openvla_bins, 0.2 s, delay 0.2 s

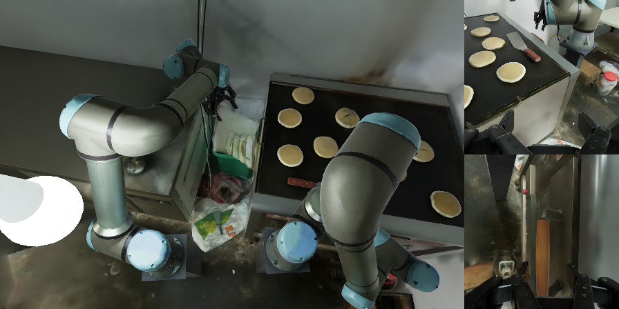R 528 370 964, 6 14 99, 16 -98 13, 55. L -15 -168 1042, 53 78 35, -71 63 -33, 87. Camera 1178, 0 -47 -88

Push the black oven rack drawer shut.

128 128 126 128 128 128 157 128 128 128 128 128 128 255
